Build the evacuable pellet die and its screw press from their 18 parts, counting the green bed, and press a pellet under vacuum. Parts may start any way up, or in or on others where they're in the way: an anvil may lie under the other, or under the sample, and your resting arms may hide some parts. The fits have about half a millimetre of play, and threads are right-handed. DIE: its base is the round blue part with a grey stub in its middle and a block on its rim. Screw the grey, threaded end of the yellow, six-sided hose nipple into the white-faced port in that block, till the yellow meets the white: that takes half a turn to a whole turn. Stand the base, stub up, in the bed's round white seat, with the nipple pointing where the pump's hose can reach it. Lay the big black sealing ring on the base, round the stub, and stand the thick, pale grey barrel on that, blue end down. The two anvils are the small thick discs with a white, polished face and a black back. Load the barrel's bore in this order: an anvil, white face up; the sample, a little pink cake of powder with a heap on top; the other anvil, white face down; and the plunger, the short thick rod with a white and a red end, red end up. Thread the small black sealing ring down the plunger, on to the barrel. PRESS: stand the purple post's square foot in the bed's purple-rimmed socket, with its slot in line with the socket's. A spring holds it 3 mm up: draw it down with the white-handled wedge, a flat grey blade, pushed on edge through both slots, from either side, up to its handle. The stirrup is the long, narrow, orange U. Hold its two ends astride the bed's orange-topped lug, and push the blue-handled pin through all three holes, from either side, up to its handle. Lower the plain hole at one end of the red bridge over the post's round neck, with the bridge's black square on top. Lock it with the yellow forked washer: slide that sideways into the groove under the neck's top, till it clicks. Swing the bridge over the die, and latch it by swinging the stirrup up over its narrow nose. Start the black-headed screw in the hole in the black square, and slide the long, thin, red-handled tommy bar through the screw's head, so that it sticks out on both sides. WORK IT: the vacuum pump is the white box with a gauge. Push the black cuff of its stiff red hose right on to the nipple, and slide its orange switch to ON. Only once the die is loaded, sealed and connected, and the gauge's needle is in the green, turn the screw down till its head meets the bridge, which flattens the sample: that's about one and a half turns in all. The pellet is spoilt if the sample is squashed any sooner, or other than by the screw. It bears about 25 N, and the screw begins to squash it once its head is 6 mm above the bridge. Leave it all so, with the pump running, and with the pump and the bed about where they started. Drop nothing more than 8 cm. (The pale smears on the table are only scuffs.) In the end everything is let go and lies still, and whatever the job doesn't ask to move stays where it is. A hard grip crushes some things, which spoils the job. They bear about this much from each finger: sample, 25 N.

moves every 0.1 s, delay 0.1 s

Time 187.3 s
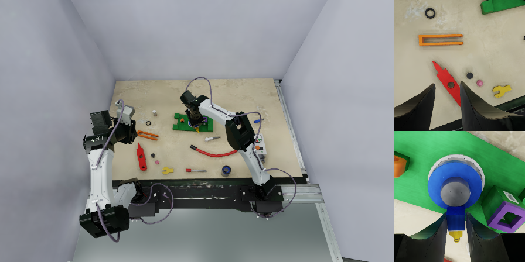C561 R493734390491596526594500535022 L422687355525570567594499466033

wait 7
R501500501
hold
hold
hold
hold
hold
R500501501
R500503501
R500504501500500499490
R500504501
R500504500
R501504501
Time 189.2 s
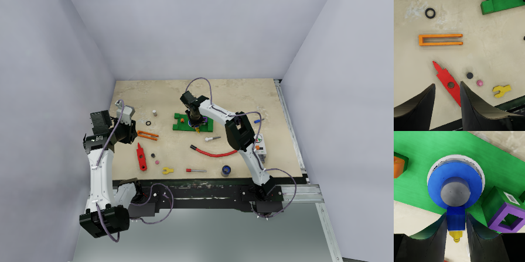C561 R493734390491596527594499535022 L422687355525570567594499466033

R501504501
R501503501
R500503500
R500503500
R500504500
R501504501
R501504501
R501504501
R500504500
R500503500
R500504500
R500503501
R500503502
R500503502
R500502503501500500490
R499501502
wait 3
R500502501
R500502500499500500490
R500502500
R500502500
R500502500
R499502500
R499502499
R500502500
R500502500
R500502500
R499502499
R500502500
R500502500
R500502500
R500502500
R499502500
R500502500
R500501500499500500517
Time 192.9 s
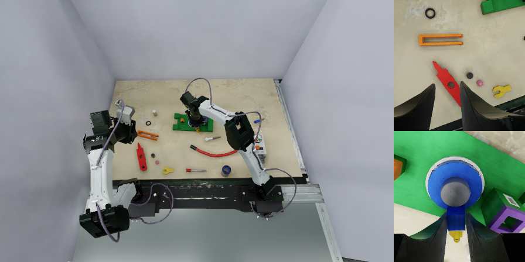C561 R493735390491596527594499535022 L422687355525570567594499466033

R500501500500500500517
R500501500500500500515
hold
R501501498
R501501497
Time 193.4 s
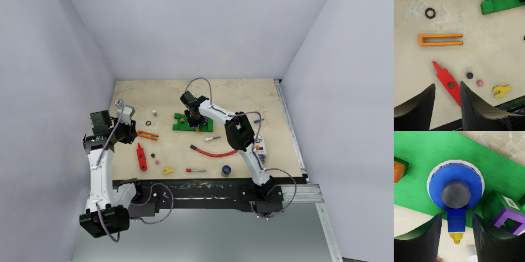C561 R493735391490595528594499535038 L422687355525570567594499466033

R502501497
R502501497
R502502497
R501501497
R501502497
R501501497
R502501497
R502501497
R501502497
R501489497500500500500
R501477497501500501500
R508463487502498502500
R514448478504497503500
R523438463504495504500
R528433455505494505500
R526443455504493505528
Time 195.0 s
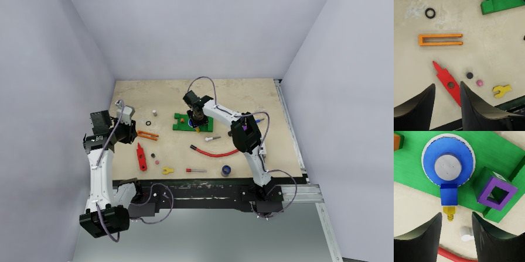C561 R500723383489595530593499538038 L422687355525570567594499466033

R522458456503492504528
R518471457501491503521
R510485467499492502500
R511486465500490503500
R513485463501489504500
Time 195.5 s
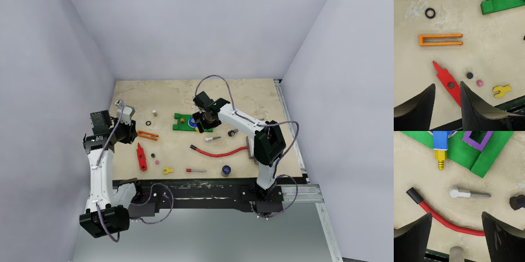C561 R508711372484593533590500544066 L422687355525570567594499466033

R519484453501487504500
R511482465502489505500
R509483467503487506500
R511490464503486505500
R518496454502483504500
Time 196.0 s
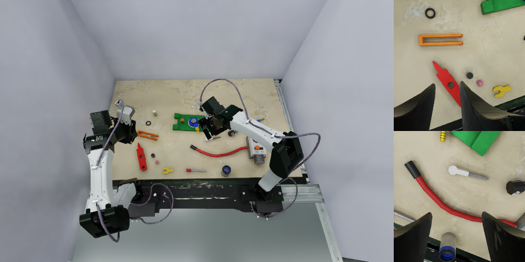C561 R516707360478591534584501554066 L422687355525570567594499466033

R511494463501486504500
R510490466503485505500
R511493465503484505500
R518500454502482503500
R513498463501485503500
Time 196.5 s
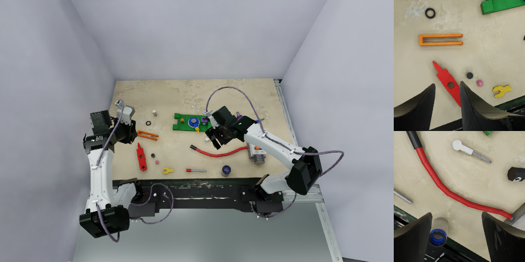C561 R524705348470589535575500566066 L422687355525570567594499466033

R512496463501485504500
R515499460500484503500
R522504451499482502500
R516502460499485501500
R516501460499485502500
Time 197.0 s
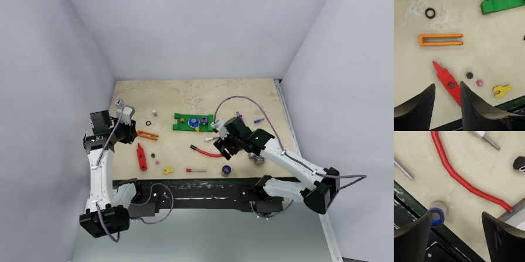C561 R530701337460584536564498577066 L422687355525570567594499466033

R517504457498483501500
R523508449498481500500
R517508450500478501500
R507511454501475502500
R491519471499478500500
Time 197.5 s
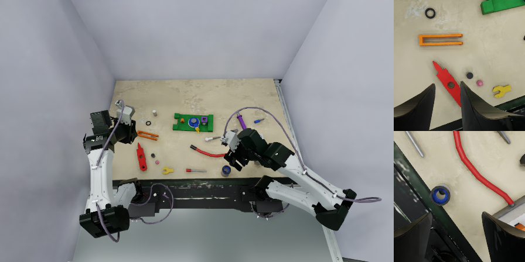C561 R536699324449579534549494587066 L422687355525570567594499466033

R481523485498482499500
R480520495497488499500
R480519499498491501500
R482517499499493503500
R485515497499494503500
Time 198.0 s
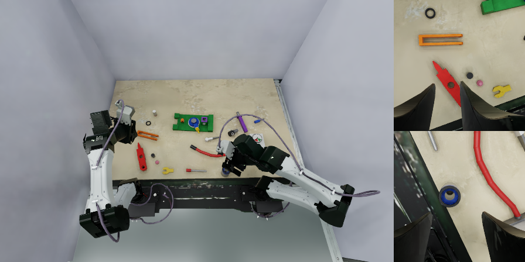C561 R532707323448582526536494593066 L422687355525570567594499466033

R489514495499494502500
R491513495498495502500
R493514494497496501500
R494514493497496501500
R495514493497496501500
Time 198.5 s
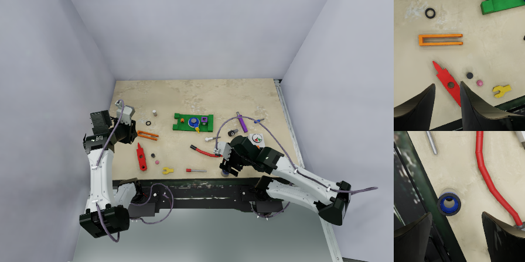C561 R530710324448581525535493594066 L422687355525570567594499466033

R496511493497496501500
R496510492497496501500
R496510493497497501500
R496511492497497501500
R497511492496497501500
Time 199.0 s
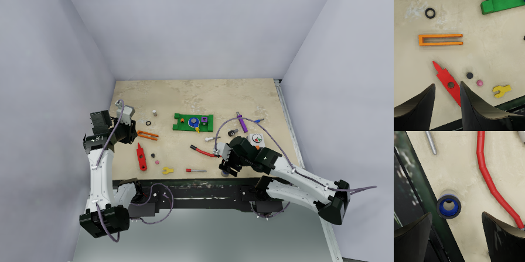C561 R530713324448581525534493594066 L422687355525570567594499466033

R497509492496497501500
R496507492497497501500
R497506492497497501500
R497506492497497501500
R498506492496497501500
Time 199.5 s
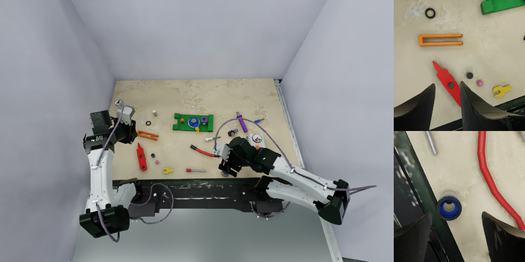C561 R530713324447581525534493594066 L422687355525570567594499466033

R498506492496497501500
R498506492496497501500
R498506492497497501500
R498506492497497501500
R498506493497498500500
R498504494
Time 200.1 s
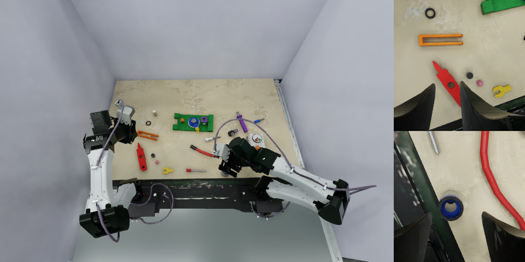C561 R529714323447582524533494594066 L422687355525570567594499466033

R498504495
R498503495
R498503495
R498503495
R498503495
R498503495
R498503495
R499502495
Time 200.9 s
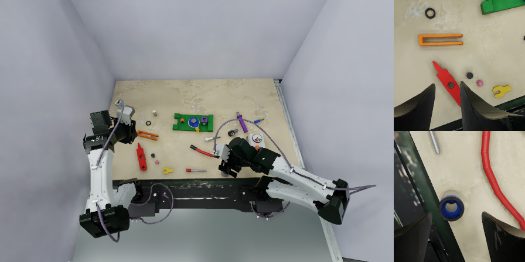C561 R529714323447582522532495595066 L422687355525570567594499466033

R499501497
R499501498
hold
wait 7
R501504499499501499500
R501508499498501498500
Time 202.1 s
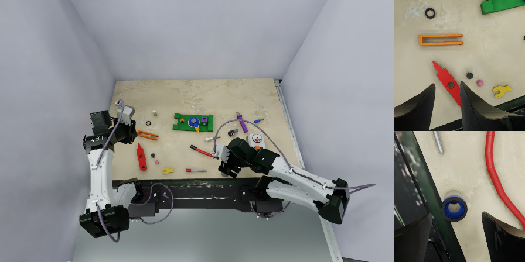C561 R529715322447582521532496595066 L422687355525570567594499466033

R501510499497501497500
R500510500497501497500
R500508500498501497500
R500506500
R500504500499501499500
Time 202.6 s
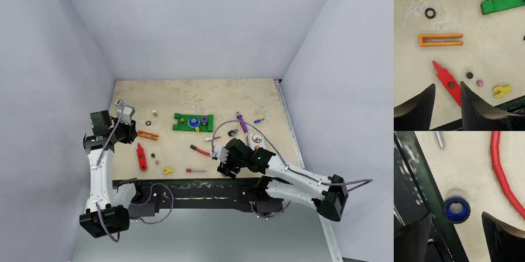C561 R529719321450585518532499595066 L422687355525570567594499466033

R501505501
R501505501499502498500
R501505501
R501503501
R501501502
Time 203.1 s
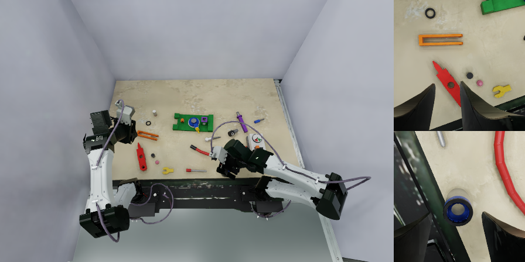C561 R529721321452586517533500594066 L422687355525570567594499466033

R501500502
R501499502
R501499502
R502500502
R502500502
R502500502
R502499502
R502499502
R502499502
R502499502
R502499502
R502500502
R502500502
R501499501
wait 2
R501501501
R501502501500500499500
R501503501
R501504501
R501504501
R501504501
R501503502
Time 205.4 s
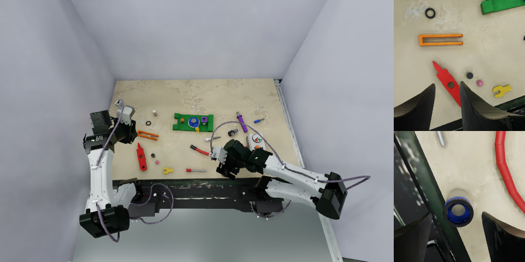C561 R529721321452586517533500594066 L422687355525570567594499466033

R501502502
R501502502
R501501501
R501501501
hold
R501501502
R501501502
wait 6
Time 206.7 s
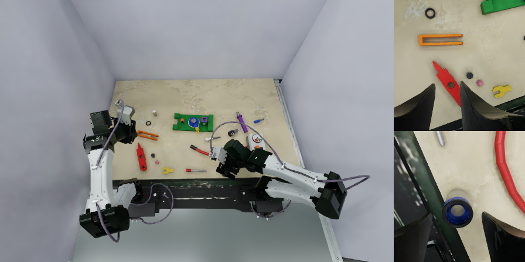C561 R529722321452586517533500594066 L422687355525570567594499466033

hold
hold
R500501499500500499470
R500501499500500499470
R500500499500500499478
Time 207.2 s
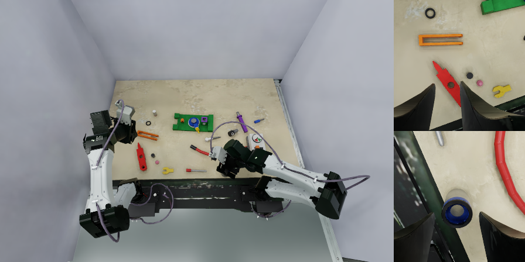C561 R529722321453586517533500594043 L422687355525570567594499466033

R500500500500500500494
R500500500500500500494
R500500500500500500494
R500500499500499500504
R500500499500499500490
hold
R500500499500500500504
R500493499501500502500
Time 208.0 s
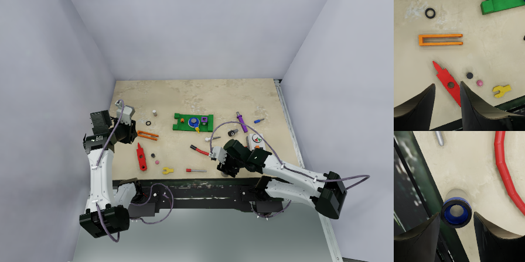C561 R529722321452586517532499595043 L422687355525570567594499466033

R499487499502501504500
R500481499503501505500
R500477499504501506500
R501481499502501504500
R500485499501501503500
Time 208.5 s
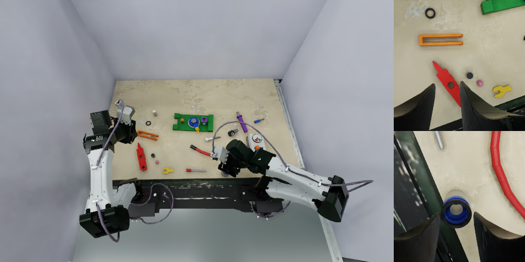C561 R529719321448583520532498595043 L422687355525570567594499466033

R499489500
R498489500
R498489500
R498489500
R498489501
R498489501
R498489501
R498489501
R498489501
R498489501
R498489501
R498489501
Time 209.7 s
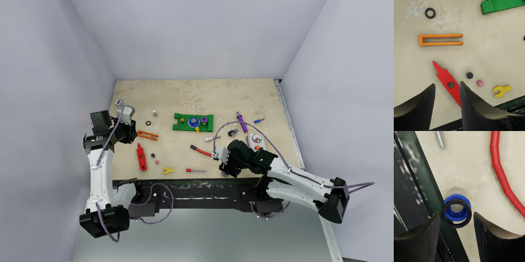C561 R530718321448583520532498595043 L422687355525570567594499466033

R498492501
R499496500
hold
hold
hold
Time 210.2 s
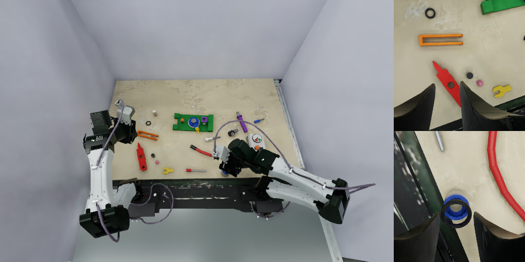C561 R529716321447582521533497595043 L422687355525570567594499466033

hold
R498487501502501503500
R497476503503502506500
R486465517503504505500
R477460530501506503500
R472468537499507500500
R473481537497507497500
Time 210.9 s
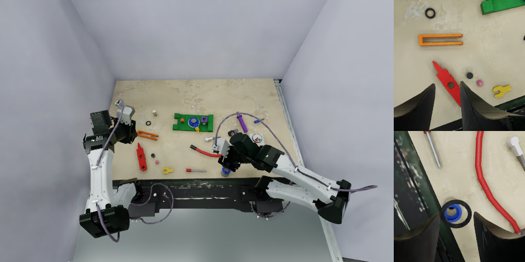C561 R523702329443578526537496593043 L422687355525570567594499466033

R477488533497506497500
R477485535499506500500
R476485538500506500500
R476490538499506499500
R476495539499506499500
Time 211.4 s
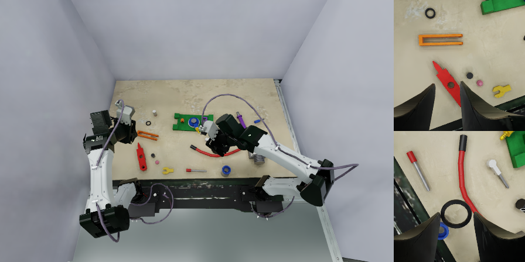C561 R513697342448581527543498590043 L422687355525570567594499466033

R477497540499506499500
R478499541499506499500
R478501542499506499500
R479504543499506500500
R480507542499506499500
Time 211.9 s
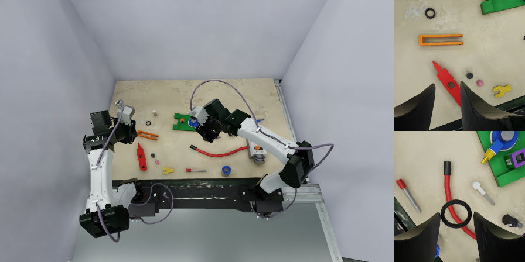C561 R503695358451582529549499587043 L422687355525570567594499466033

R481510542499506499500
R481512543500506499500
R482514543499506499500
R489511530500505500500
R490513530500505500500
